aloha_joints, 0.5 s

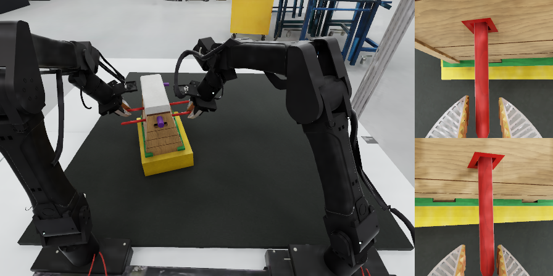R joints 37 125 112 -51 -19 -72, 393 71 157, 14 51 -85, 90 29 32, 19. L joints 9 97 74 -43 24 80, 396 280 156, 41 -34 -85, -90 -30 -32, 19. Camera -208 -4 563, 76 3 -65, 4 -100 0
[0.158, 1.694, 1.286, -0.753, 0.423, 1.402, 0.21, 0.654, 2.189, 1.959, -0.882, -0.334, -1.252, 0.21]

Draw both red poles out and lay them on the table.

[0.159, 1.685, 1.290, -0.752, 0.425, 1.400, 0.22, 0.654, 2.183, 1.952, -0.860, -0.346, -1.260, 0.23]
